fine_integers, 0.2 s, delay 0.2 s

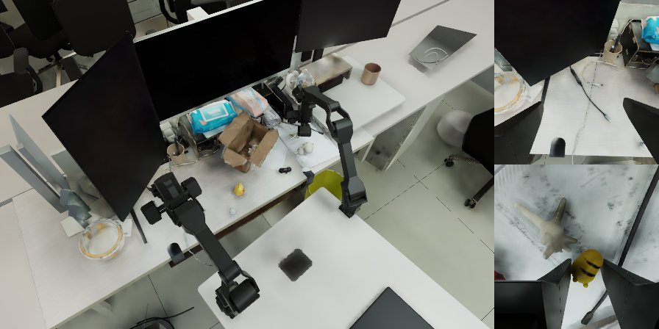R 427 -448 21, -3 1 -100, 72 -70 -3, 28. L 352 298 300, 75 -3 -66, -2 -100 2, 85. Camera -224 422 1230, 45 -36 -82, -62 -78 0
42658,-44798,2128,-28787,-12153,400,2779,35200,29796,29966,28389,-241,12852,8537

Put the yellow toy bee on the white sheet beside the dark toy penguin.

42030,-44123,5206,-28197,-15059,-471,2163,35212,29794,29981,28387,-245,12859,8537
